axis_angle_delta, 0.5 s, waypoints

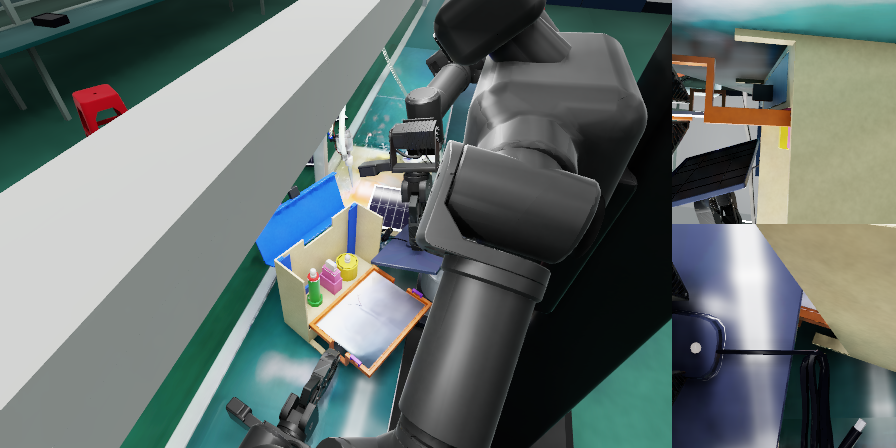R 111 -92 157, -26 26 -93, -2 -96 -27, 45. L 203 208 57, -5 -100 -3, 3 -3 100, 13. Camera 47 545 788, 29 -67 -69, -92 -40 0

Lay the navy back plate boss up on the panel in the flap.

right position: 0.6 11.2 -2.0; rotation: -0.12 -0.24 -0.96 19.4; gripper: 3.0
left position: 0.0 0.0 0.0; rotation: -0.53 0.82 -0.24 0.2; gripper: 1.4
